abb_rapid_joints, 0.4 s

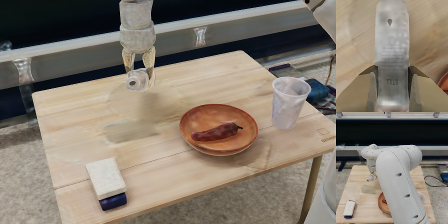R joints 28 53 22 66 -18 67 -99, 666 140 123, 0 0 -100, -51 -86 0, 51. Camera -232 442 665, 75 -33 -58, -40 -92 0
MoveAbsJ [28.2,52.8,22.0,65.9,-17.7,66.8,-99.4], vmax, fine, tool0;
g_MoveTo 51.2;

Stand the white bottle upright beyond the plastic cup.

MoveAbsJ [15.5,55.9,23.2,59.0,-1.8,73.7,-102.8], vmax, fine, tool0;
g_MoveTo 10.4;
